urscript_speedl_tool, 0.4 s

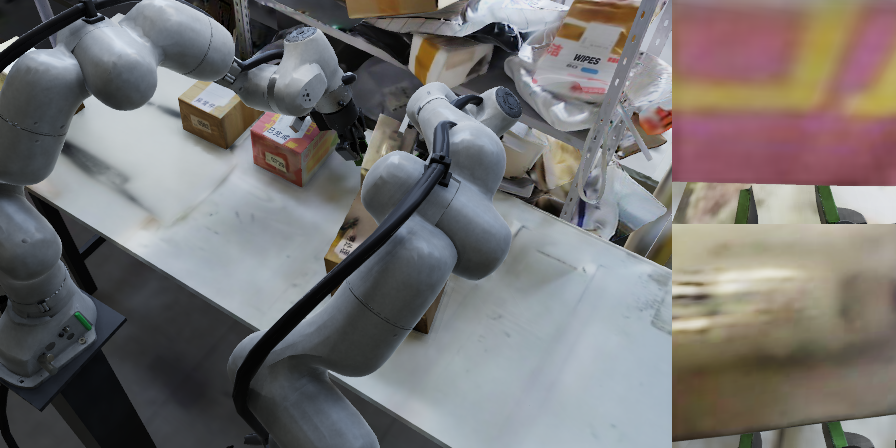R 184 1193 1077, -42 86 29, 28 -18 94, 40. L 65 1185 1108, 39 92 -10, 26 0 97, 39. Camera 1260, 0 79 61, 100 0 0

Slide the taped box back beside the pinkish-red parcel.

speedl(in_tool([0.025, -0.001, 0.009, -0.01, 0.00, 0.00]), a=5) # right
rq_move(139) # right
speedl(in_tool([-0.024, -0.001, 0.009, 0.00, 0.00, 0.00]), a=5) # left
rq_move(141) # left
